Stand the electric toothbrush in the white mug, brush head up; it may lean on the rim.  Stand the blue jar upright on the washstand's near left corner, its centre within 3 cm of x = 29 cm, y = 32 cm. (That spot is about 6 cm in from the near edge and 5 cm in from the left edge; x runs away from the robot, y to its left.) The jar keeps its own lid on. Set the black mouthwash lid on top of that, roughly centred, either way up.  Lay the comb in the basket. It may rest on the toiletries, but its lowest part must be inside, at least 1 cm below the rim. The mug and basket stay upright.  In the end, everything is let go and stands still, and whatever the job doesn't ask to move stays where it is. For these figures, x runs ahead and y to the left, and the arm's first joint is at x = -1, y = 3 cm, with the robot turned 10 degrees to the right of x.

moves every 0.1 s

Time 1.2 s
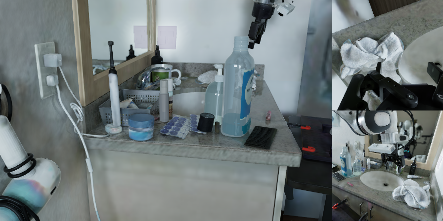C517 R585534571490597521450514414087e679437482

R500501490500503500500
R499502480499506500500
R499505458498513500500
R501507438497519500500
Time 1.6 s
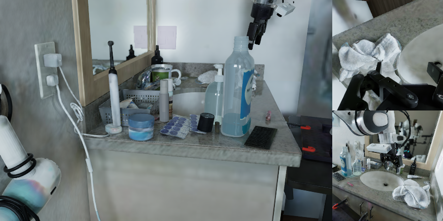C517 R584535566492597521444513418087e679437480

R504507422496523501500
R507506414496526501500
R510506412496527502500
R512506413497528503500
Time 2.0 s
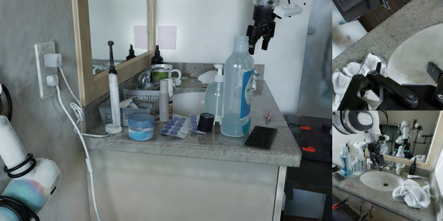C517 R582537542497598518426510434087e685441473

R514507414497528503500
R515507415497528503500
R515508417497528503500
R514508418497528504500
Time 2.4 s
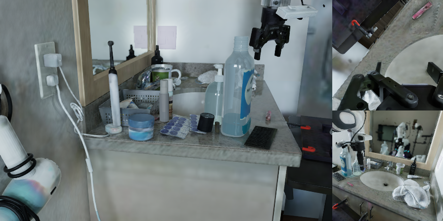C517 R583539515500599514410506456087e695448468

R513509419497528504500
R513510420497528504500
R512512422496528504500
R510514423496528503500
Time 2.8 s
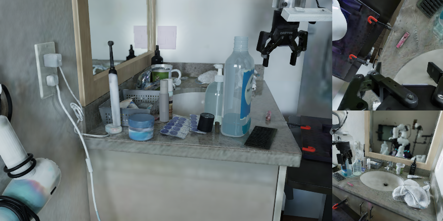C517 R585542490499599510402501482087e703454468

R507517424496529503500
R504519424496529502500
R497522425496529501495
R490526425495528501495
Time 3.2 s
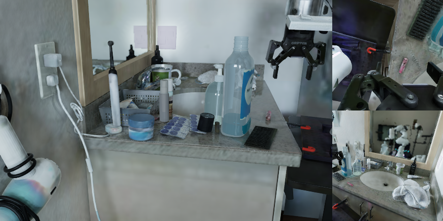C517 R586548468498600507401497510084e704456467

R480536430494527500492e457476480
R473545433493527499500e438468476
R470553447494523497495
R470558456493520496500
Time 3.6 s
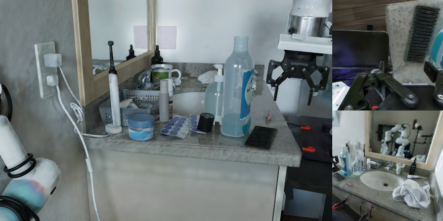C517 R580558452496600506405494532078e695451461

R478553468493514496500
R486546476493509496500
R493529482494505497500
R496515486495503498500
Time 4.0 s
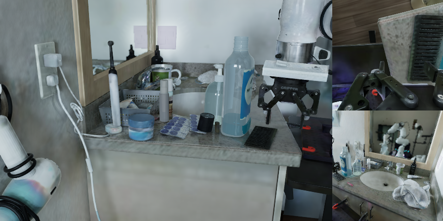C517 R575573446500600503409499541077e674443458

R497505489497503499500
R497501491498502500500
R498500493
R498500495
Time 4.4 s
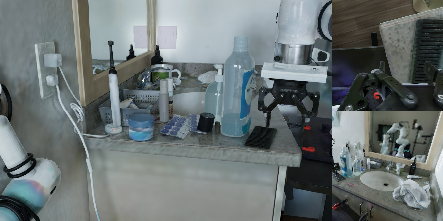C517 R575574444501600501409500542077e672442459

R498500497
R498500499
hold
hold
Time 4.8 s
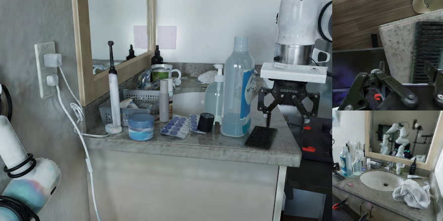C517 R575574444500600500410500543077e671442459

hold
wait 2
R500507498
R501514497
R501519496
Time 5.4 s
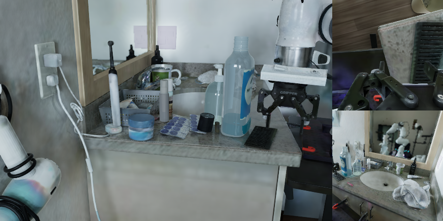C517 R574576443499600501410499543077e670442458

R502521497
R502518497
R502514498
R504510497
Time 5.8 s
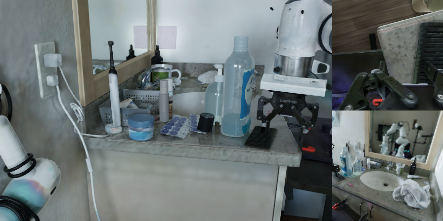C517 R574580443499600502410498543077e665442457

R507507497
R515506496
R522506496
R530506495
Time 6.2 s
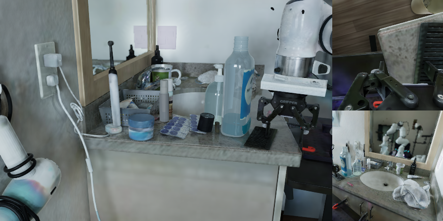C517 R575580442498600500410498543078e666441458

R537506497
R542506499
R543506502e538507507
R542506504502500497500e538508506
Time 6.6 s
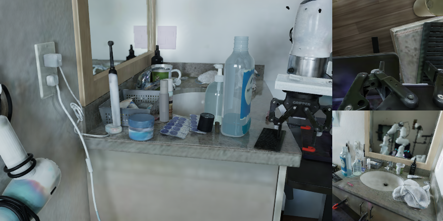C517 R582580439497600498410498543078e672442460

R541506506502500497500
R536506507502501496500
R532506508502501495500
R526505509501501495500
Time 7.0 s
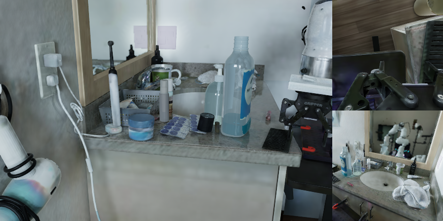C517 R587581438495600499410496543078e680444460

R521505509501501495500
R519505508501501495500
R517505508501500495500
R517505508501500495500
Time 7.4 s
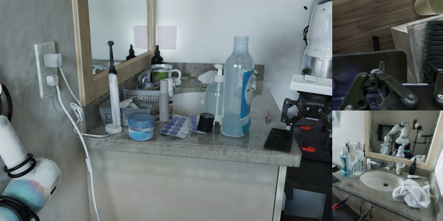C517 R588581438495600500410496543078e681444461

R517505508501500495500
R516505507501500495500
R514505507501500495500
R514505507501500495500
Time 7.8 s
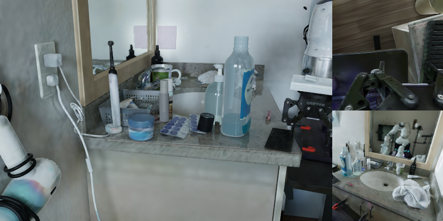C517 R589581439496600500410497543078e682444461

R514505507501500496500
R513499507501500496500
R513492507501500496500
R508483507501500496505
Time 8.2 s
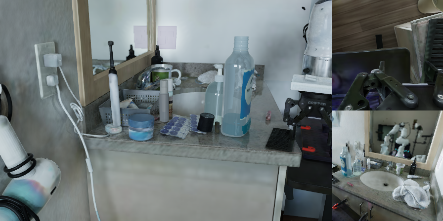C517 R591580439499600499410500544078e683444462

R499474508501500498505
R485473510502499500505
R475475511
R466484512
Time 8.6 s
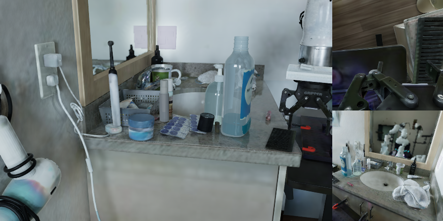C517 R587574441499600499411500545083e686446462

R459492513
R461499512
R467504508500498498500e453488489
R477504502499497498500e465490495
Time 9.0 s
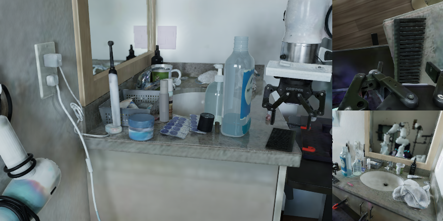C517 R579573445499600500411499546083e678445458

R486502499500497499500
R491500498500496500500
R493499498501496501500
R494499499501496501500
